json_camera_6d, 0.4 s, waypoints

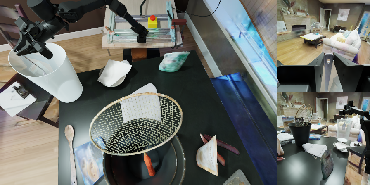R -456 -156 571, -73 67 -12, -67 -70 24, 17. Camera 834, -2 -44 -90
{"arm": {"position": [-0.456, -0.156, 0.571], "rotation": [-0.078, -0.261, -0.962, -0.674, -0.697, 0.244], "gripper": 0.017}}

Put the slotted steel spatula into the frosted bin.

{"arm": {"position": [-0.457, -0.107, 0.662], "rotation": [-0.170, 0.023, -0.985, -0.832, -0.540, 0.131], "gripper": 0.011}}
